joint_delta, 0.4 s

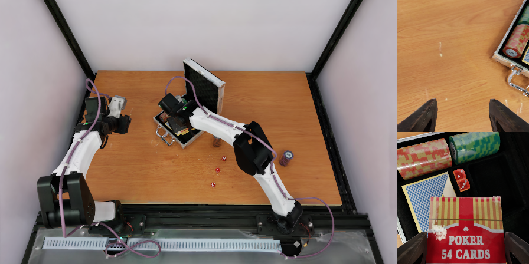R joints 50 132 115 -48 22 18, 401 72 93, 54 5 -84, 39 -90 19, 65. L joints 6 76 52 -23 12 15, 367 306 153, 68 -15 -72, -23 -97 -2, 46. Camera -178 1 952, 52 1 -85, 0 -100 -1

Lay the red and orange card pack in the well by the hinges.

R404488534544368272490 L500500500500500500499
